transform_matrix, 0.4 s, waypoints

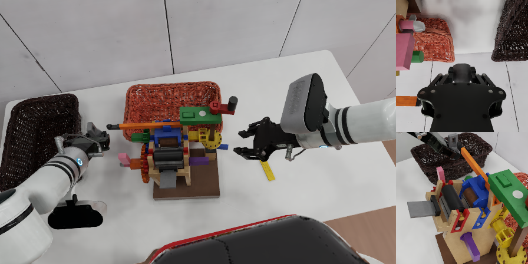R 325 -108 268, 34 58 -74, 86 -51 0, 35. L 435 216 214, 70 -11 -71, 15 99 -1, 29. Camera 112 38 792, 44 -10 -89, -21 -98 0
right matrix: 0.378 0.862 0.338 0.325 0.639 -0.507 0.578 -0.108 0.670 -0.002 -0.742 0.268; gripper: 0.035
left matrix: -0.699 0.154 0.698 0.435 0.105 0.988 -0.113 0.216 -0.707 -0.006 -0.707 0.214; gripper: 0.029

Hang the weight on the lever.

right matrix: 0.377 0.862 0.338 0.325 0.642 -0.506 0.575 -0.108 0.667 0.000 -0.745 0.268; gripper: 0.036
left matrix: -0.697 0.164 0.698 0.432 0.114 0.986 -0.118 0.201 -0.708 -0.003 -0.706 0.221; gripper: 0.000
